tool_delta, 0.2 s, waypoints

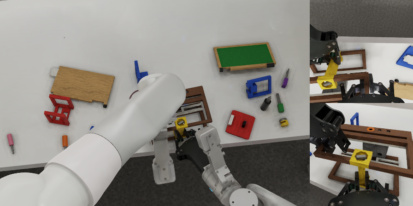R 65 1035 353, -49 35 80, 85 0 52, 11. L -8 985 355, -4 99 16, -98 0 -21, 9. Camera 1060, 0 92 39, 100 0 0

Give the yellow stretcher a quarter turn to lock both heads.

R500504500515500494489 L494497501503500511491
